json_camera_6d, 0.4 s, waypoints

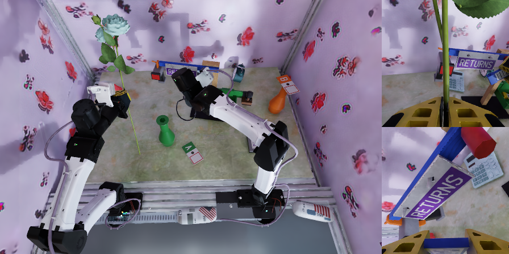R -13 -186 854, -11 -50 86, 60 65 46, 30. L -237 -121 746, 35 -74 58, 93 18 -33, 4. Camera 942, -2 -51 -86
{"right": {"position": [-0.013, -0.186, 0.854], "rotation": [0.790, -0.569, -0.228, 0.602, 0.651, 0.462], "gripper": 0.030}, "left": {"position": [-0.237, -0.121, 0.746], "rotation": [-0.142, -0.652, -0.744, 0.927, 0.176, -0.332], "gripper": 0.004}}

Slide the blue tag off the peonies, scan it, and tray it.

{"right": {"position": [0.115, -0.155, 0.878], "rotation": [0.915, -0.399, -0.060, 0.403, 0.896, 0.187], "gripper": 0.018}, "left": {"position": [-0.130, -0.117, 0.710], "rotation": [-0.231, -0.687, -0.689, 0.613, 0.447, -0.651], "gripper": 0.000}}
